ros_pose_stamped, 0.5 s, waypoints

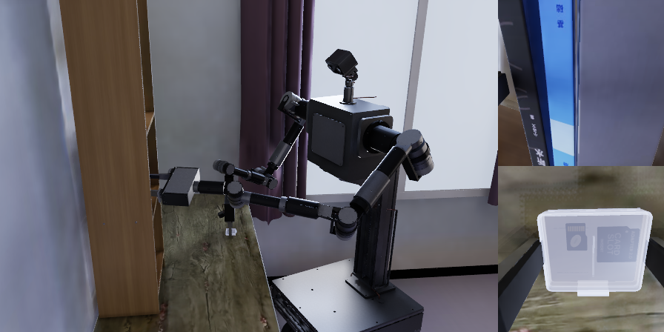R 508 -211 16, 0 1 -100, -43 -91 -1, 52. L 948 130 445, 83 -56 0, 55 81 -21, 81. Base. Head -7 39. Camera 1242 1508 1006, -41 -85 -34, -90 43 0
right_pose: {position: {x: 0.5076, y: -0.2114, z: 0.0160}, orientation: {x: -0.976, y: 0.218, z: 0.002, w: 0.006}}
right_gripper: {position: 0.0521}
left_pose: {position: {x: 0.9484, y: 0.1304, z: 0.4453}, orientation: {x: 0.135, y: 0.694, z: -0.275, w: 0.652}}
left_gripper: {position: 0.0813}
base: {forward: 0.0000, left: 0.0000, turn_left: 0.000}
head: {pan: -0.119, tilt: 0.678}

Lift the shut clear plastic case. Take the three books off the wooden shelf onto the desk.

right_pose: {position: {x: 0.5074, y: -0.2115, z: 0.0160}, orientation: {x: -0.976, y: 0.219, z: 0.002, w: 0.005}}
right_gripper: {position: 0.0465}
left_pose: {position: {x: 0.9532, y: 0.1235, z: 0.4459}, orientation: {x: 0.130, y: 0.696, z: -0.283, w: 0.647}}
left_gripper: {position: 0.0502}
head: {pan: -0.119, tilt: 0.676}
